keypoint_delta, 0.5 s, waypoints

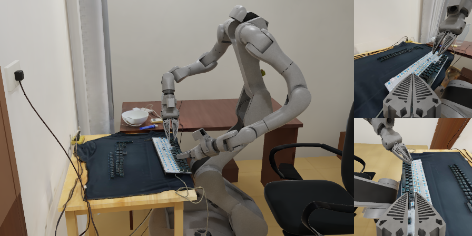R -29 780 1824, 7 81 -58, -99 -1 -13, 19. L 9 803 1645, -71 48 52, 58 -1 81, 0. Camera 874, 0 34 94, 100 0 0

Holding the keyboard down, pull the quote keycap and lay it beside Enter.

R492510484511500506521502501 L499513505505498507503497509
